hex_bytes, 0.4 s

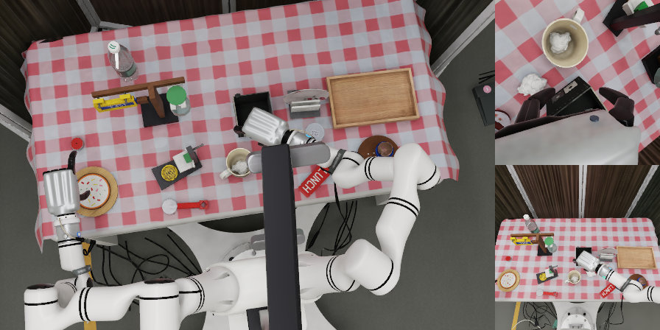R 6 1661 362, -28 96 -1, -87 -26 42, 58, tips 3 62 131, 4 139 138, -8 89 82, -26 88 79, -46 93 78. L -440 1599 255, 17 81 56, -21 -52 83, 103, tips -4 36 131, -5 155 139, 9 85 83, 27 86 78, 45 93 75. Camera 1814, 0 99 17, 100 0 0

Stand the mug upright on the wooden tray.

8D27319A48C6AA3CB001181172C7EF8068DC7F3800800800800800800800800800800800800800800800000800800800800800800800800800800800800800800800
